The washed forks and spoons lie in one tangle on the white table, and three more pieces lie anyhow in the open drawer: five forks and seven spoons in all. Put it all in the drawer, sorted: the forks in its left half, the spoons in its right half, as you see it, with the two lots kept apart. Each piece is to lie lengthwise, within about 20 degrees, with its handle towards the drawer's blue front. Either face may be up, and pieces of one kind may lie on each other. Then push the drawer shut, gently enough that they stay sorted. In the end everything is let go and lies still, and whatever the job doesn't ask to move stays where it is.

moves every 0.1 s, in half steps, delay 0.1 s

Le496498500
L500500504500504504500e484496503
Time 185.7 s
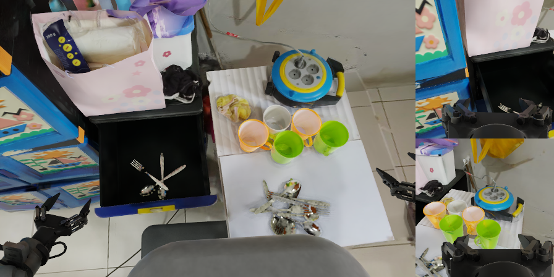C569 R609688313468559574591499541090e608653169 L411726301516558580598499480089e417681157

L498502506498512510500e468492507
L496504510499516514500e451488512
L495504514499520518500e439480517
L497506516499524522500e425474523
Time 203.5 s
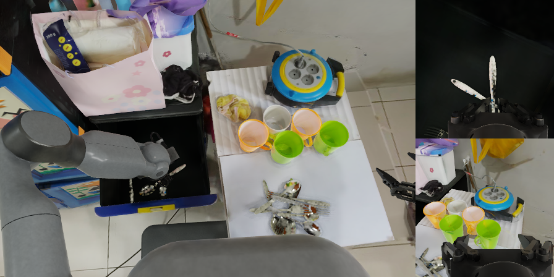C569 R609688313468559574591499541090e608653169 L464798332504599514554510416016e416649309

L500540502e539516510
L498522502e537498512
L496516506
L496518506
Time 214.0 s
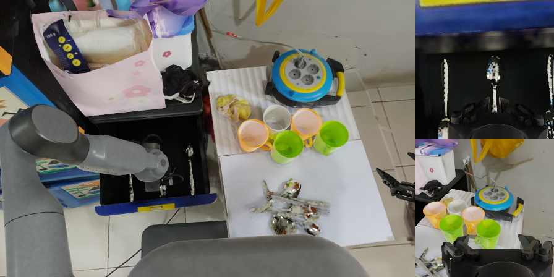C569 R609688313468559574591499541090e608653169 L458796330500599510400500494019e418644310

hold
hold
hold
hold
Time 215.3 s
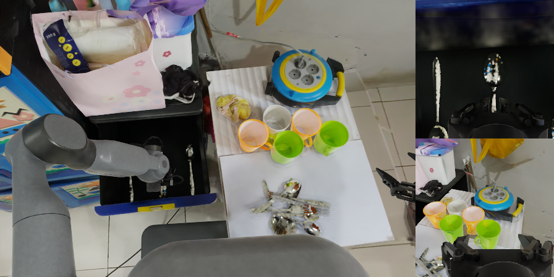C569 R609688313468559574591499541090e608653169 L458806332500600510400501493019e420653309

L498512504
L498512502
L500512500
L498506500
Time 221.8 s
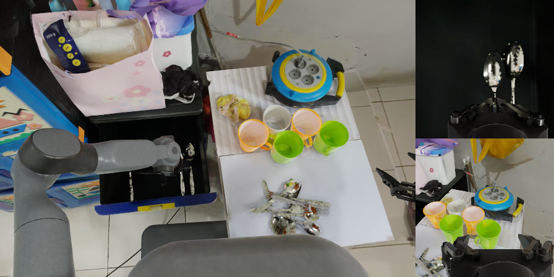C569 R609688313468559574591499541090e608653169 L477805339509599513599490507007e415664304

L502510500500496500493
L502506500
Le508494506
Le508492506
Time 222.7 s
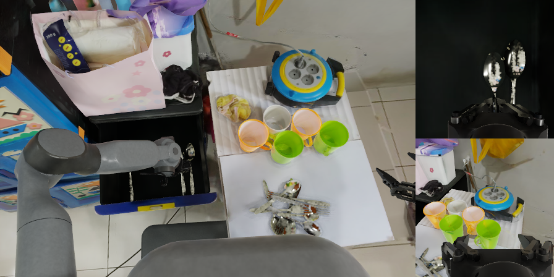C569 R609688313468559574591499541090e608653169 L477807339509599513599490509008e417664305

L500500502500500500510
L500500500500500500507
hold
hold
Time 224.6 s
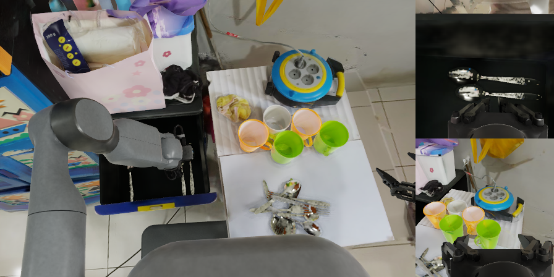C569 R609688313468559574591499541090e608653169 L476795337510599514496514401016e436639314

L500474492506570508500
L502446494506544502500
L502434496506536500500e466444496
L500436492506536502500e454450492
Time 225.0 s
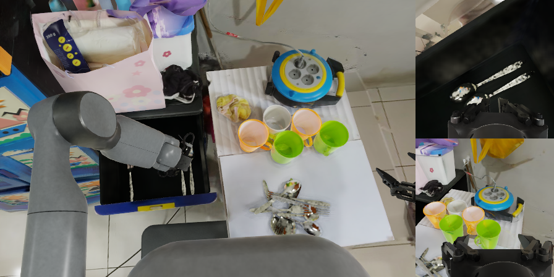C569 R609688313468559574591499541090e608653169 L476785337512598514452518414016e437629314

L507434488506534498500
L510432490506536498500
L502434492506536502500e467446485
L502434492506536502500e455454484
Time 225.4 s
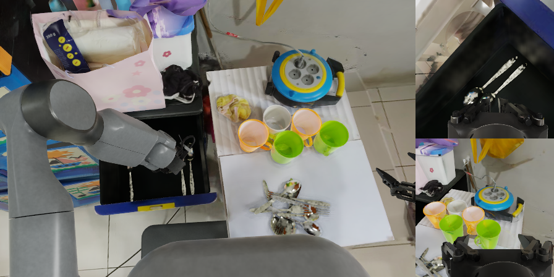C569 R609688313468559574591499541090e608653169 L476773335515598515433521429016e432619312

L508434490506534498500
L510432492508536500500
L504434492510536502500e463452476
L504436492510536502500e449460474
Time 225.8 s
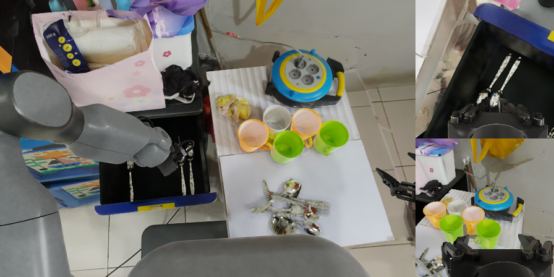C569 R609688313468559574591499541090e608653169 L477758334519597516414525455016e426606307

L506434490508534500500
L510432492508536500500
L504434494510534500500e464454468
L502434494510534502500e454462464
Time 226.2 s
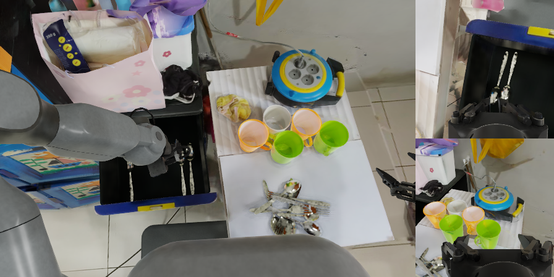C569 R609688313468559574591499541090e608653169 L477745333523596517406526480016e420598302

L506460494506518500500
L508486498
L502500496
hold
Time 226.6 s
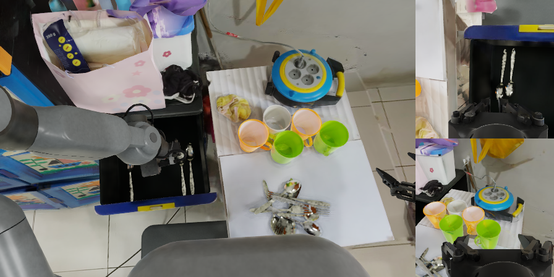C569 R609688313468559574591499541090e608654169 L478741333524595518405527486016e416595299

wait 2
R494502504500498500500e504502504
R477506519504490496500e517506515
R450512538506478492500e534512535
R420516556509468488500e549518556
R391518567513458483500e561518575
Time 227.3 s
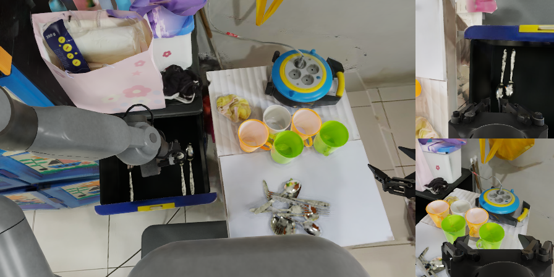C569 R601691319462558572585491552090e614655176 L478741333524595518405527485016e416595299

R365518570515448479500e568516595
R343516567519438473500e575510615
R324516554523430469500e574500631
R313518534525424467500e569486643
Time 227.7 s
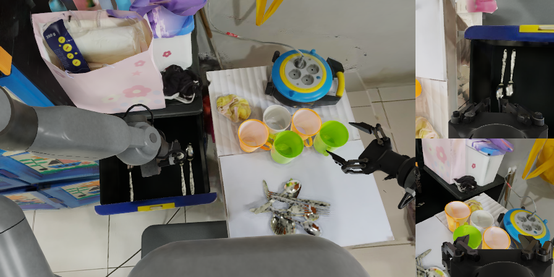C569 R572695333446558561553468578090e627656196 L478741333524595518405527485016e416595299

R312522513526420463500e561470653
R321530488528416457500e549452658
R340542461528414455500e535432659
R371552442526412451500e519412651
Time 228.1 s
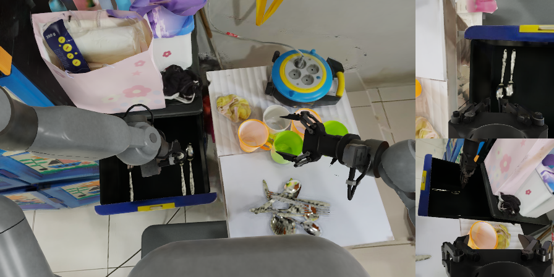C569 R534702330436568534482443580090e636646229 L478741333524595518405527485016e416595299

R411566426524412447500e505398644
R454572420522414445500e488388627
R494580414516420445500e475378609
R539570428514426445500e464372590
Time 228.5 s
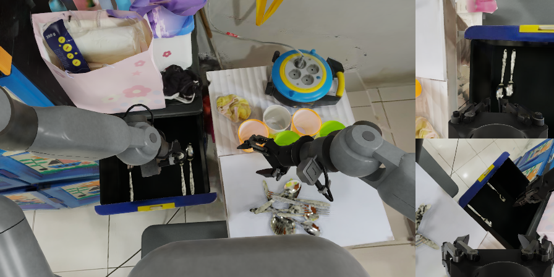C569 R526716316449585513428449547090e635628250 L478741333524595518405527485016e416595299

R571560441510434446500e455374572
R594548454508442446500e448382554
R604534461504450450500e448392538
R605522471502460456500e449408526
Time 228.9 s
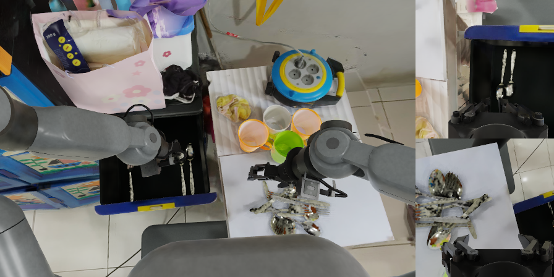C569 R543726306480598502402480507090e627606262 L478741333524595518405527485016e416595299

R593510482500470464500e457426516
R572502489499478474500e466446510
R544500496499488484500e478466505
R518500497500496494500e490486502
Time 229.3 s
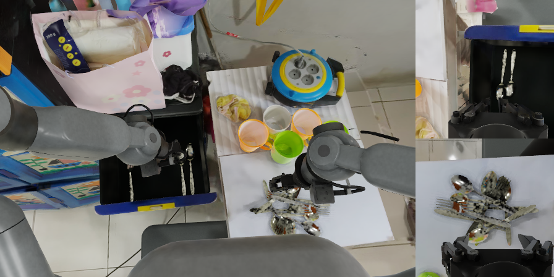C569 R557727303499600500400499491090e620595265 L478741333524595518405527485016e416595299

R506500498
hold
hold
hold
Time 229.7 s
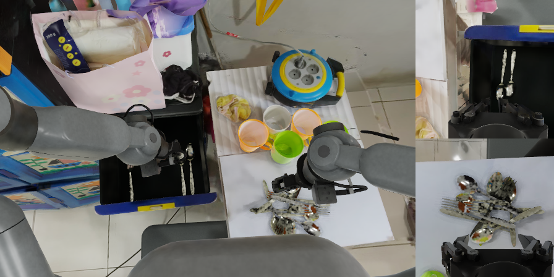C569 R558727303499600500400500490090e620594265 L478741333524595518405527485016e416595299

R500506494500506502460
R498510492498510504460
R498510490496512506460
R500510492498512506463
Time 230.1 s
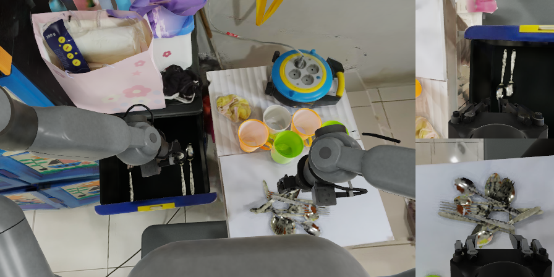C569 R557729302497600499400497495048e621595264 L478741333524595518405527485016e416595299

R500510496500512504474
R498508494498510504487e506506496
R498506492498506504500
R500508496498506502500
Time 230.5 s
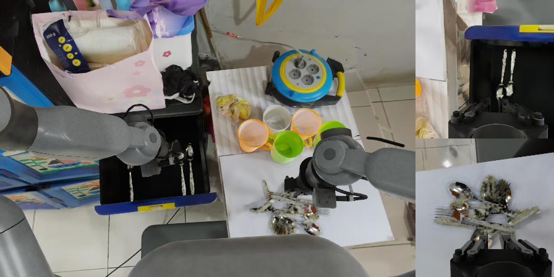C569 R557730300494600499400494502023e622597263 L478741333524595518405527485016e416595299

R498508496498508504500
R498508494498510504500
R500508496498510504500
R500508494498510504500
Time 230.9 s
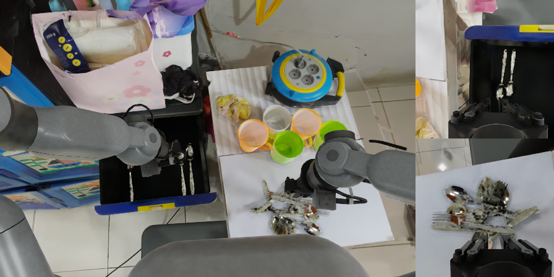C569 R557732299492600498401492508023e625599261 L478741333524595518405527485016e416595299

R500508496498510504500e519526485
R498508496498510504500e519530485
R496508496498510504500
R500506498498506502500
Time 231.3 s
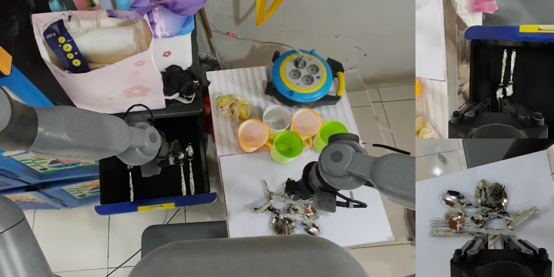C569 R557734298489599497402490514023e627603259 L478741333524595518405527485016e416595299

R502502498494548500500
R502502500490594498500e515524485
R500500498488606497500e521538483
R494498496488606499500
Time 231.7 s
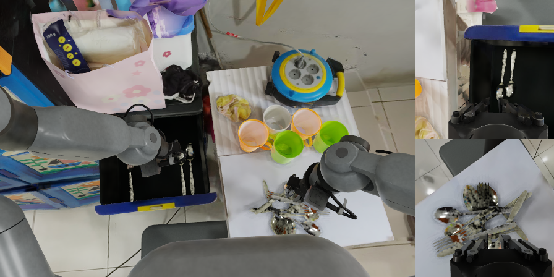C569 R558734299490599498432495573023e630608256 L478741333524595518405527485016e416595299

R492500496488604501500
R494500496488604501500
R492500498488604501500
R490500498488604501500e442390553
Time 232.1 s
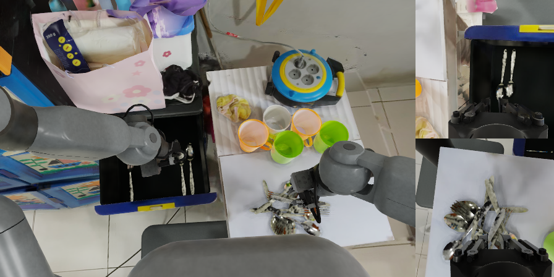C569 R556734298487599498494501600023e631610256 L478741333524595518405527485016e416595299

R510500498492562494500e444396549
R524500501496532490500e461434530
R518500499498504492500
R504500498
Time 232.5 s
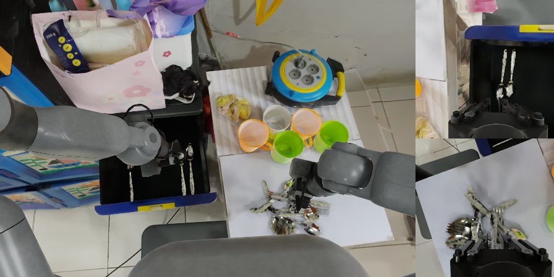C569 R557734298489599497521505598023e625600260 L478741333524595518405527485016e416595299

R502500500
hold
hold
R500508502502502500500
R498514502502502502500
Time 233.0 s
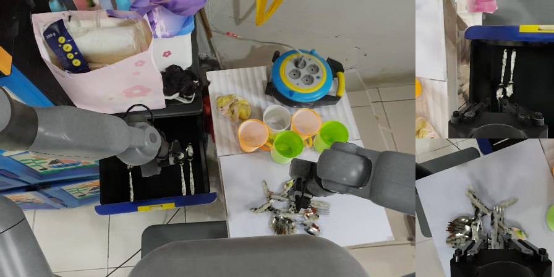C569 R558734298489599498521504598023e624599262 L478741333524595518405527485016e416595299

R496516496e481478521
R498516498502500502500e471464527
R510516498
R506514496500500500500
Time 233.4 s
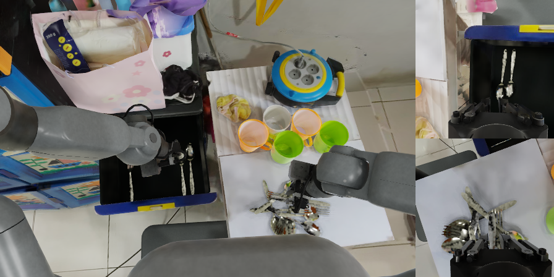C569 R557738298487599500521503598023e621596265 L478741333524595518405527485016e416595299

R500512496e471472523
R500510500e463462530
R510512498502498496500
R506512500
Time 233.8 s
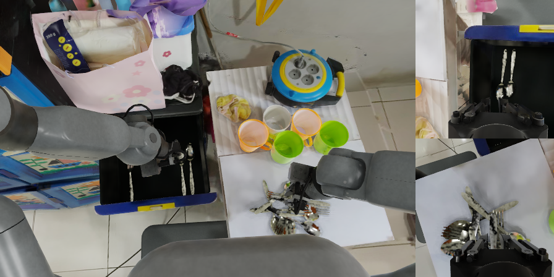C569 R557740299487599501521502598023e617592269 L478741333524595518405527486016e416595299

R500510494500500502500e479484519
R498510498e475480521
R508512496
R504512498502500500500
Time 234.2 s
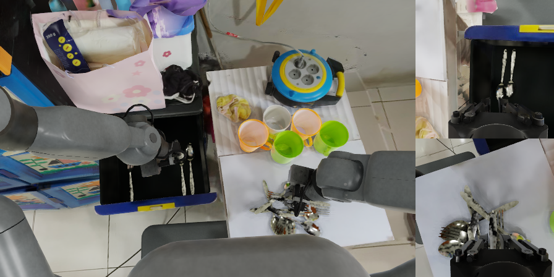C569 R557742299486599502521501598023e615591272 L478741333524595518405527486016e416595299

R500510500
R498510496e489498515
R498510498502500502500e487496517
R504508498
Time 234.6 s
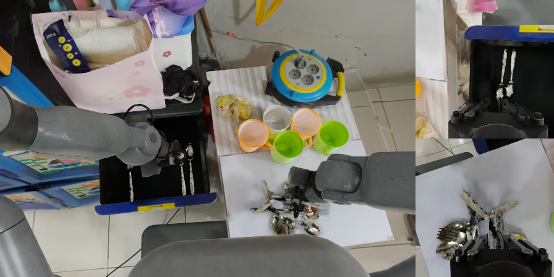C569 R556743299484599504521499598023e614591273 L478741333524595518405527486016e416595299

R504504496
hold
hold
hold
R500502498498500500477
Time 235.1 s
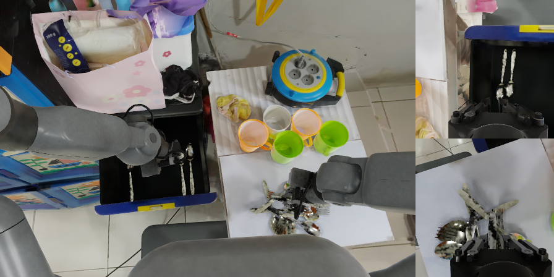C569 R557744299485599503521500598018e613591274 L478741333524595518405527486016e416595299

R500502498498500500477
R500500502500500500487
R500500502500502500488
R500500502500502500488
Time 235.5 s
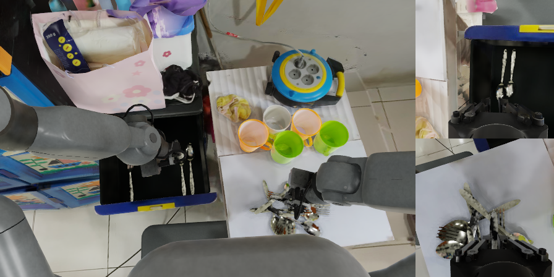C569 R557744298485599503521500598013e613591274 L478741333524595518405527486016e416595299

hold
R500492502 L508496492498500498515
R502484502 L515492485498498496515
R502482500 L517490483498498496510
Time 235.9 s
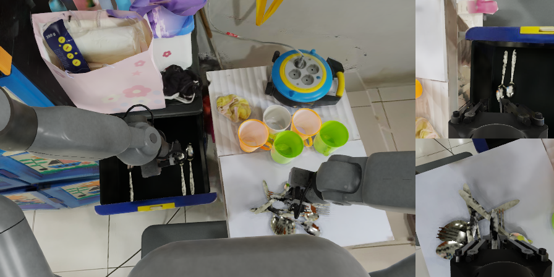C569 R557742299485599503522500598013e612589273 L480740331526595517405528484029e415596299

R500478498500496498490 L513492487e478512497
R498472496498492494490 L512492491e474516497
R496470500496492494490e468462501 L514494489500498498500
R492468502496490496490 L513494487
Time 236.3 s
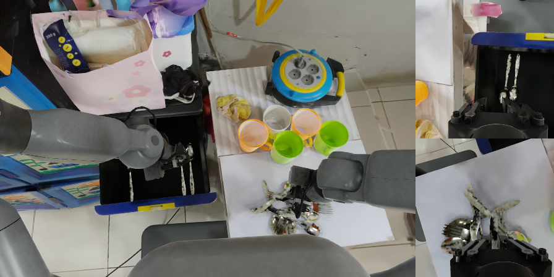C569 R556737297487599499517503598013e609585272 L482739329526595517406529484030e412597298

R496470504498490494490 L509496488498498498500
R488482507504486496490 L511492485498496498500
R476492501506478498490 L515490485
R470496495504476498490e461484526 L517490483500498496500e486510499
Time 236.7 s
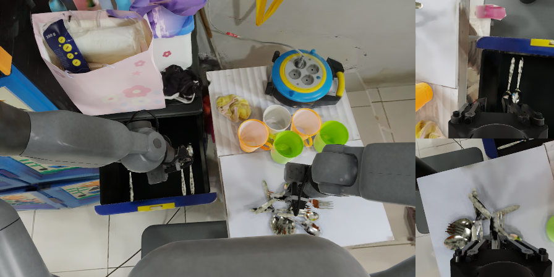C569 R554734298490599500508501600013e604581273 L485738326527595517407530481030e412597298

R470498495504476498490e457484530 L517490483e482512499
R474502495504476496490 L517492479498498498500
R472502493504476498490 L521490481498498496500
R472502493506474498490 L517492481
